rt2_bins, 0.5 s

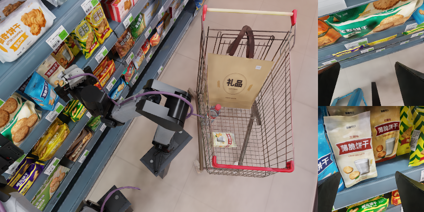R 406 -72 101, 99 -4 11, -4 -100 0, 86. L 271 225 181, 81 -1 -59, -1 -100 1, 87. Camera -125 2 744, 30 -31 -90, -72 -70 1

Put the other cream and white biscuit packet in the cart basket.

0 131 133 128 128 128 128 0 128 128 128 128 128 128 0
